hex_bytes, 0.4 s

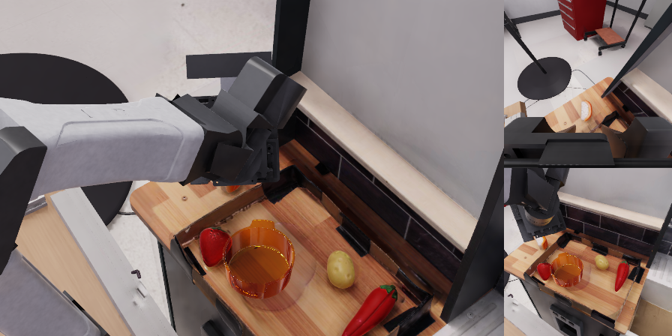R -22 708 610, -3 64 77, 100 -2 5, 52. Camera 784, 0 76 65, 100 0 0

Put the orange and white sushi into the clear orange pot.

80280080080880480C470
